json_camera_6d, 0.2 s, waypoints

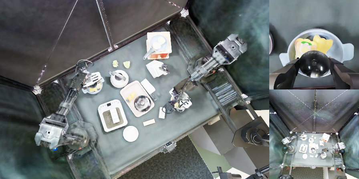R 308 79 1088, 33 37 87, 58 64 -50, 54. L -267 -34 1074, -1 14 99, -91 41 -7, 49. Camera 1127, 0 -19 -98
{"right": {"position": [0.308, 0.079, 1.088], "rotation": [0.744, -0.668, 0.003, 0.580, 0.643, -0.500], "gripper": 0.054}, "left": {"position": [-0.267, -0.034, 1.074], "rotation": [0.412, 0.904, -0.120, -0.911, 0.406, -0.065], "gripper": 0.049}}

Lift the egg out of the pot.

{"right": {"position": [0.312, 0.078, 1.098], "rotation": [0.743, -0.669, -0.018, 0.578, 0.655, -0.487], "gripper": 0.054}, "left": {"position": [-0.268, -0.027, 1.083], "rotation": [0.416, 0.901, -0.126, -0.909, 0.409, -0.076], "gripper": 0.005}}
